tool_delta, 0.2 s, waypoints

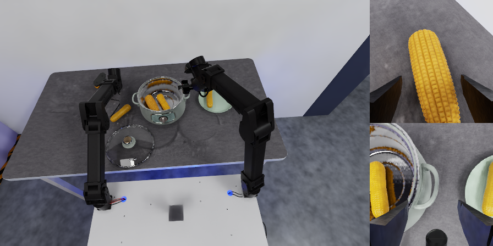R 17 683 647, -28 82 50, 95 17 25, 56. L -487 822 817, -62 56 55, 50 -25 83, 69. Camera 860, -2 83 55, 100 3 0

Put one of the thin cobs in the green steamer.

R494534507491505504499 L496502511499499502501
